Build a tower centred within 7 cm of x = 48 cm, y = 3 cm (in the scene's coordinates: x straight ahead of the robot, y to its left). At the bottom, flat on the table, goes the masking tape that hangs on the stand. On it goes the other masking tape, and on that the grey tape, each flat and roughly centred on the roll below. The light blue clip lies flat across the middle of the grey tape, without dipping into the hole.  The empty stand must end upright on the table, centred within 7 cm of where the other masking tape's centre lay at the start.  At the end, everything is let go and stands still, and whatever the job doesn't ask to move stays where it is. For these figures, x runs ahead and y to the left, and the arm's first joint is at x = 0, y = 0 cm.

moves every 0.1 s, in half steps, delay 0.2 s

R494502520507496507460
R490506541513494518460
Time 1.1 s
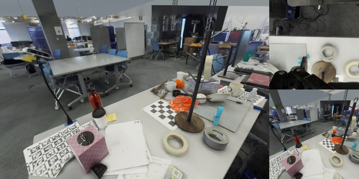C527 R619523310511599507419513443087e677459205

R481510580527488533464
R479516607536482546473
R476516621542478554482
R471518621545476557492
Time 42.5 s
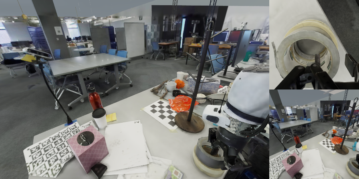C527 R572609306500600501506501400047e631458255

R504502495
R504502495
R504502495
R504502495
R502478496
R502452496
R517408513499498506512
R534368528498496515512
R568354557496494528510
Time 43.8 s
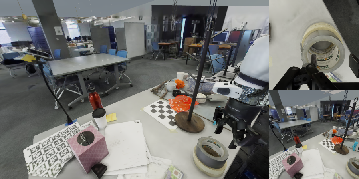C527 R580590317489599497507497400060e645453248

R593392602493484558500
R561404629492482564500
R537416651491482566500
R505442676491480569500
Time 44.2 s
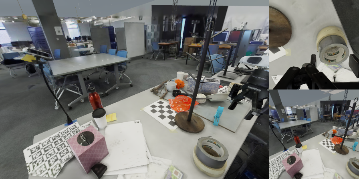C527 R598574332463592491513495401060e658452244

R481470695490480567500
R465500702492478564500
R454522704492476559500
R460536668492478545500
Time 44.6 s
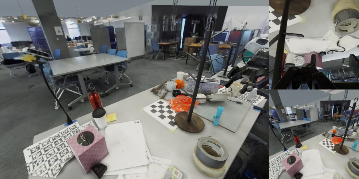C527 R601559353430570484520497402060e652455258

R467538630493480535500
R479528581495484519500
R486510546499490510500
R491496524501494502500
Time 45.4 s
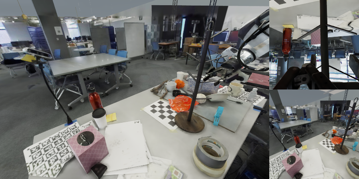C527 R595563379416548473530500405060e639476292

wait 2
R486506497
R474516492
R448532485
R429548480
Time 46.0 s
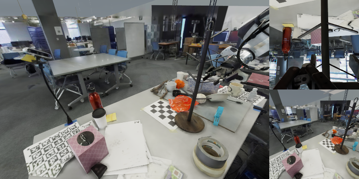C527 R594562379416547473531501405060e639476292

R418558478
R413562474
R430552477
R449540482
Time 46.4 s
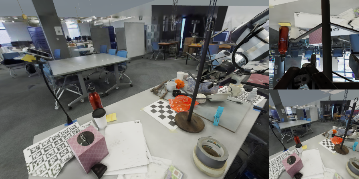C527 R584567377416546471533500406060e637477292

R470528490503506498500
R485518495503506498500
R494514499504506500500
R497512499504504500500
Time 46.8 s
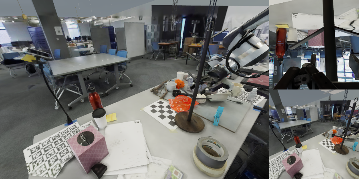C527 R576572374417546470533498406060e633478291

R497512499503504498500
R497512499503504498500
R497512499503504498500
R497512499503504498500
R497512499503504498500
R497512499503504498500
R497510499
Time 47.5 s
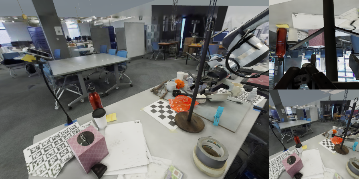C527 R576572374416546470533498405060e633478291

R496506498
hold
hold
hold
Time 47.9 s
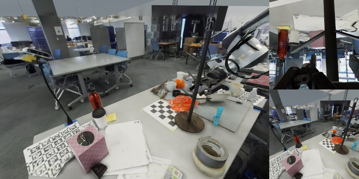C527 R575574374416547472531499405060e633478291

R503498498
R503496498
R503496498
R501494497
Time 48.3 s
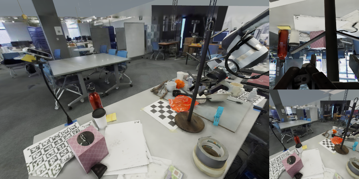C527 R575574374416547472531499405060e633478291

R501494497
R501494497
R501494497
R503494498
R503494498
R501496497
R501496497
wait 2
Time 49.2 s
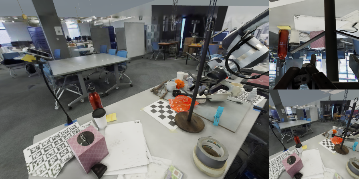C527 R575574374416547472531499405060e633478291

R502498499500500500460
R502498499500500500460
R502498499500500500460
R502500499500500500460
R502500499500500500462
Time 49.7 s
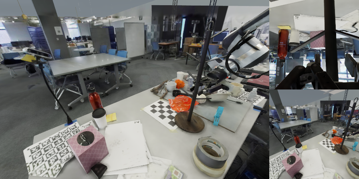C527 R575574374416547472531499405042e633478291

R500500500500500500472
R501500497500500500480
R501500497500500500480
R501500497500500500480
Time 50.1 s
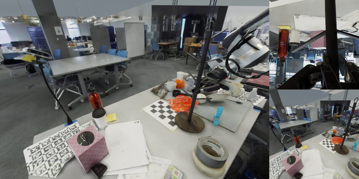C527 R575574374416547473531500405020e633478291

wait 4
R496488498
R491478496
R471460483500494500490
R452442471500490500490
R423442444500482500490
R402448424498476501490
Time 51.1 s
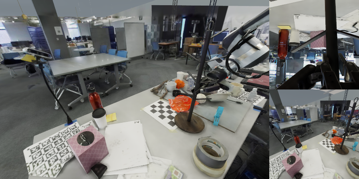C527 R574573373416548472531500405020e632477290

R391458410497472499490
R387468405497470499490
R390474406497470499490
R394474408497470499490
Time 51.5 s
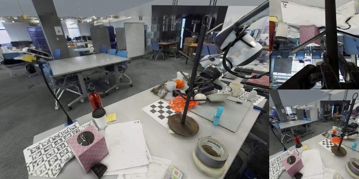C527 R560570362420548463543501410020e629475286

R402478417497472499490
R409482425497474499490
R438494456497482499490
R466504483497490499490
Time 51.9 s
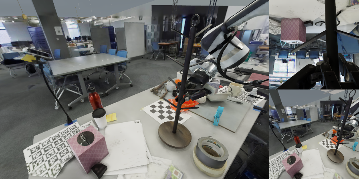C527 R543570346427547451557501418020e624475283

R488508507
R500510519
R501504521
R498496520
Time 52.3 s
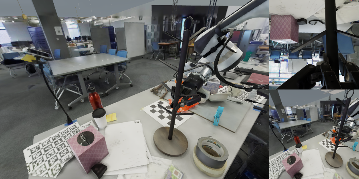C527 R537573340430548447561500421020e622475282

R498496520
R498496520
R498496520
R498496520
R500496519
R498496513
R499498506
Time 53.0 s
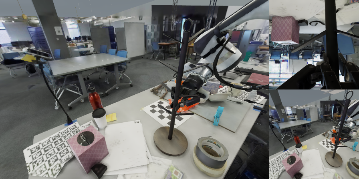C527 R538573342430548447560501420020e622476283

hold
R498498497
R500498496
R500498496
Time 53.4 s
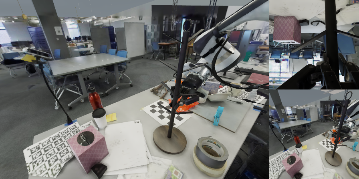C527 R538573343430547447561501420020e622477284

R500498496
R500498496
R500498496
R500498496
R500498496
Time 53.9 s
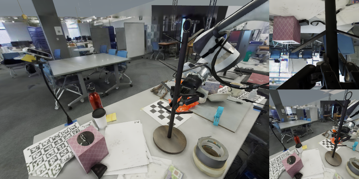C527 R538573343430547447561501421020e622477284

R500498496
R500498496
R500498496
hold
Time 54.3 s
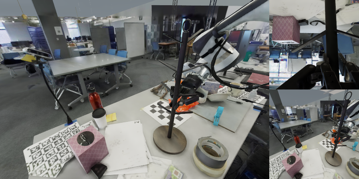C527 R537573343430547446561501421020e621478284

hold
hold
hold
R502498499500500500540
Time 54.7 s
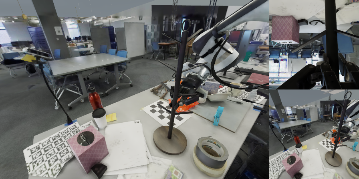C527 R537573343430547446562500421020e621478284

R502498499500500500540
R503498501500500500539
R502502503502500499530
R501506506503500498521
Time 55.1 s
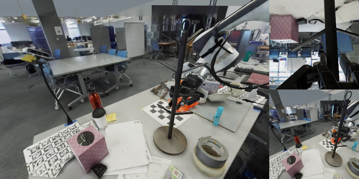C527 R537573342431546445562499422034e621478284

R501508506503502498512
R501510506
R502510503
R503510505
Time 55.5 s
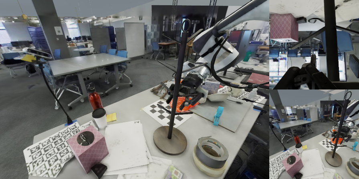C527 R537572342431546444562499422060e622478285

R502510503
R502510503
R503510505
R503510505
R503510505
R518500517
R534490528
R565470552
R589452568505502497500
R616464570510520489508
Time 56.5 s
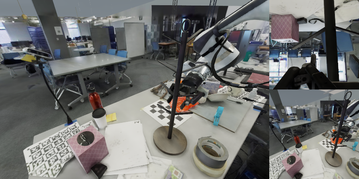C527 R539571344431546445562499421060e623477285

R628482562516536481508
R626510537518550472506
R618530512522558468500
R611544493523562465500
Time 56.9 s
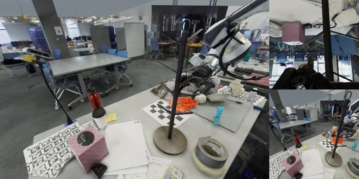C527 R555567356428552453554498416068e629474285

R610548480524564462500
R612550476524564462500
R616548475524564462500
R619546476522564463500
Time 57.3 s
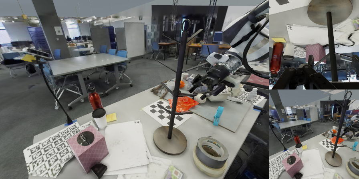C527 R571573362429567481526501403068e635464274

R621544479523566465500
R621544482523566465500
R622544484523566465500
R622546484523564465500
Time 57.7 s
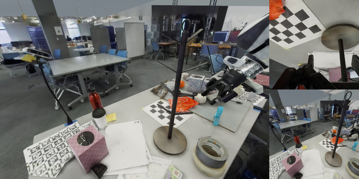C527 R587580363442580511495510401068e640458263

R621548487523564465500
R621548487522562463500
R616546490520556464500
R593540490513540468500
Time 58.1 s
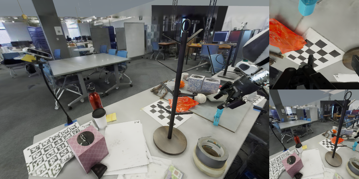C527 R603586363462585536465523409068e641456259

R577536495510530470500
R565528502508524471500
R550520505507516477500
R540514504504508479500
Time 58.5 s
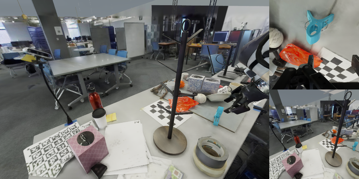C527 R613591362479585548448532421068e636458261

R532510499501504483500
R530508496501502483500
R530506491501502486500
R529506489501502486500
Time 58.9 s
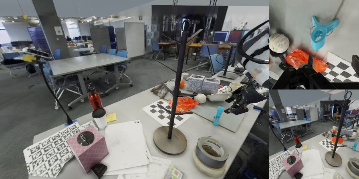C527 R615592364484585550446535424068e632459263

R529506489501500486500
R527506490501500486500
R526506489499500487500
R526508489499500487500
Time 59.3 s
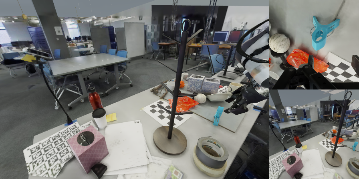C527 R615592364485585551446536424068e632460263

R526508489499500487500
R526508489499500487500
R526508489499500487500
R526508489499500487500
R526508489499500487500
R524508490499500487500
R515506491499500491500
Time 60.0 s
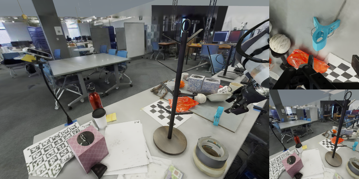C527 R616592364486585551446536424068e632460263

R509502492
R506500494
R505498497
R505498497
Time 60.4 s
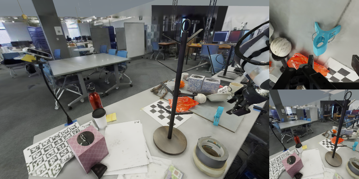C527 R618593363489586550447538424068e631460263

R505498497
R505498497
R505498497
R505498497
R502500496
R502500496
R500500496
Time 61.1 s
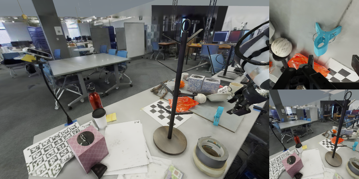C527 R619593363490586551448539424068e631460263

R500500496
R507502500495502503500
R506502506490502506500
R511500514486502511500
R509500506482504516500
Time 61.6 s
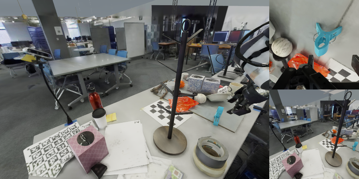C527 R619593364490586550448539424068e631460263

R509508515466504528500
R515518524451504539500
R513540525459506532500
R508560528473506521500
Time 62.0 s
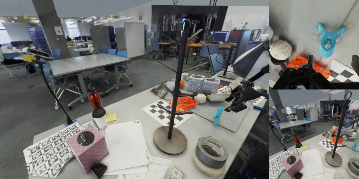C527 R620595369485590542447529420068e634460266

R491566524486504511500
R475570517490502506500
R472558512493500504500
R479542511495500503500
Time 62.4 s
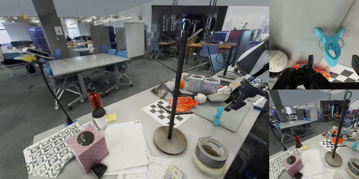C527 R623600372477592531443513419068e635462270

R487524510
R494510509497500507500
R497504507497500507500
R495502503497500507500
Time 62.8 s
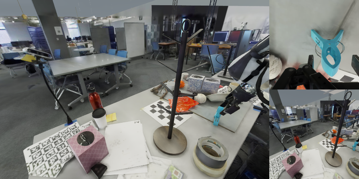C527 R620606373478593530443512419068e631466275

R494504501497500507500
R493504500497498507500
R492504498497498507500
R492504498497500507500
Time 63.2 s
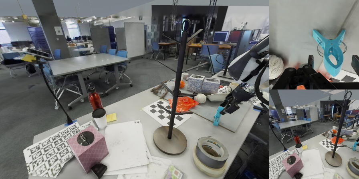C527 R621606374478593530443513419068e631466275

R492504498497500507500
R493504500497500507500
R493504500497500507500
R493504500497500507500
R493504500497500507500
R493504500497500507500
R494504499497500507500
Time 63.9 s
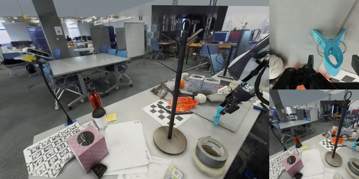C527 R620606374478593530443512419068e631466275

R497502499
hold
hold
R496500498
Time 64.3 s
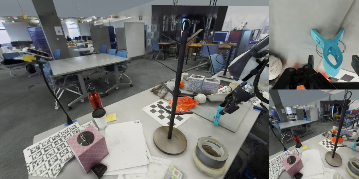C527 R620606374475592529442510419068e632466276

R496502498
hold
hold
hold
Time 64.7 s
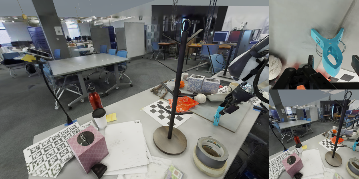C527 R620606374475592529442510419068e632466276

hold
R500500500500500500460
R500500500500500500460
R500500500500500500460
R500500500500500500460
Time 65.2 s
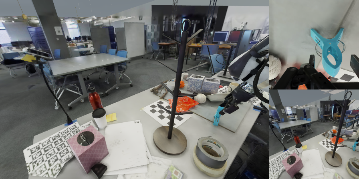C527 R620606374475592529442510419059e632466276

R500500500500500500460
R500500500500500500464
R500500500500500500468
R500500500500500500468
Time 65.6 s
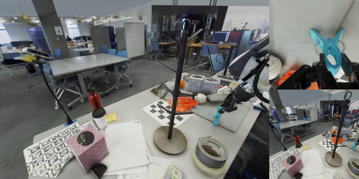C527 R620606374475592529442510419031e632466276

R500500500500500500468
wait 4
R500480500
R500460500
R491442489487508498490
R491442482483514499490
R480430463468526498490
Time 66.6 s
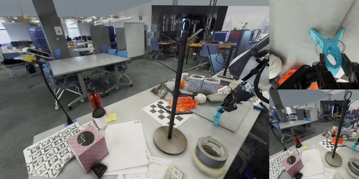C527 R620605374475593529443510419031e632466275

R471440445457536498490
R466450434446546496490
R465458432441550496490
R468466437439552493490
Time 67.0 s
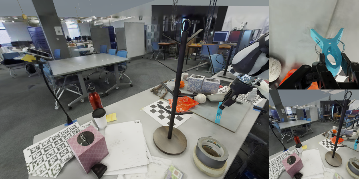C527 R617598371478596516435498424031e633463271

R472470442438554491490
R475474447439554488490
R475478452438552487490
R477484455438550484490
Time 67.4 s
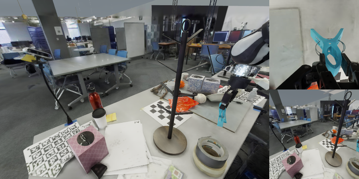C527 R611593361477597490419476446031e633462269

R477486455436550483490
R477488458436552483490
R472488458437552485490
R468488459435552486490
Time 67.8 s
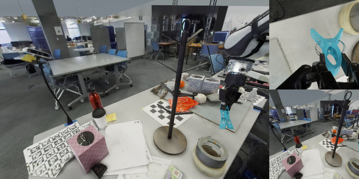C527 R606589352475590465409466476031e630466273

R464488456435552486490
R460488454435550486490
R455490450435550486490
R453490447432550485490
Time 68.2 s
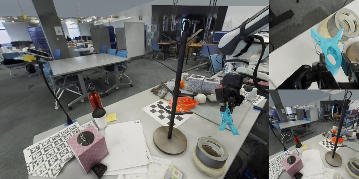C527 R600586345466576445407465510031e627471280

R443494439432550485490
R438498433432550485490
R416514418435548486490
R398526399435546486490
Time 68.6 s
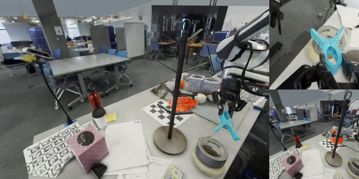C527 R592585337452558434412475541031e626476285

R414546410448534488490
R439560427461524486490
R474556457476514487490
R492548479485510488490
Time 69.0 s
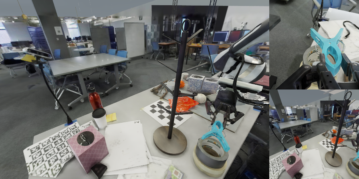C527 R578589326439539431422490562031e624479288

R501528490492506486490
R504514495494506487490
R502506496495504489490
R502504496495504489490
